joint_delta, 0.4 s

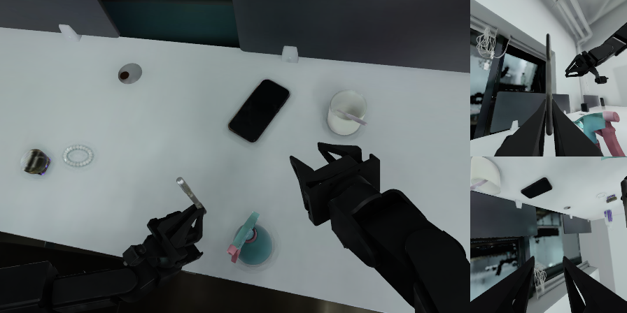R joints 30 161 -9 -98 32 -20 7, 541 -146 318, 71 53 -46, -56 83 9, 44. L joints 65 -35 -92 106 71 28 51, 474 36 201, 55 -54 64, -70 -71 1, 9. Camera 326 -126 830, 37 16 -92, 13 -98 -12

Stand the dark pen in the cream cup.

R445560379441495524440501 L500500500500500500500491
